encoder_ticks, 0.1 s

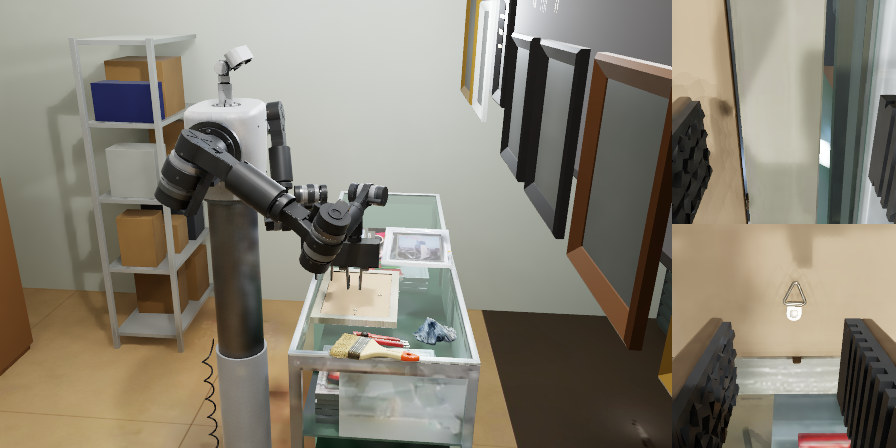R joints -28 71 18 -98 64 100 -16, 408 -187 104, 1 -1 -100, 100 -3 1, 28. L joints -99 -114 163 -97 -2 122 15, 296 -13 47, 0 0 -100, -100 3 0, 43. Camera 511 -1779 877, -9 93 -34, 100 10 0
1731,2853,2249,938,2774,3191,1861,28,925,751,3907,948,2022,3437,2224,43

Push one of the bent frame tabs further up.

1704,2843,2233,954,2749,3159,1843,28,888,738,3889,935,1992,3473,2221,55
